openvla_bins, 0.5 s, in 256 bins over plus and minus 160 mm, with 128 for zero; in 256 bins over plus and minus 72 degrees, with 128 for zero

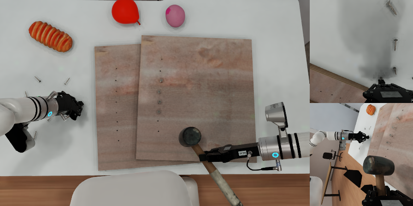R 131 138 753, -90 20 39, 37 -11 92, 24. L -227 5 876, 32 -5 95, -61 -78 16, 1. Camera 881, 3 -22 -98

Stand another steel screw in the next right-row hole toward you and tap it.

128 128 128 128 128 128 0 152 130 94 113 153 96 0
